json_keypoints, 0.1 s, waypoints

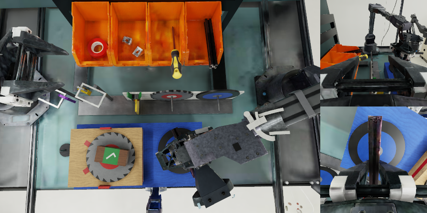R -180 -81 146, -5 -3 -100, -42 91 -1, 19. L -9 185 330, -4 -100 4, -100 4 3, 61. Camera -147 -6 682, 16 -2 -99, -2 -100 2
{"right": {"points": [-173.9, -77.4, 265.9, -171.4, -98.4, 146.2, -187.6, -62.9, 146.0]}, "left": {"points": [-4.5, 304.4, 324.6, -49.6, 186.2, 330.7, 31.1, 182.9, 328.5]}}

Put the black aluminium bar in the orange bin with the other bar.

{"right": {"points": [-146.5, -75.9, 301.1, -147.2, -88.3, 181.3, -155.4, -70.1, 181.2]}, "left": {"points": [-4.7, 304.2, 324.8, -49.9, 186.1, 330.9, 30.8, 182.7, 328.8]}}
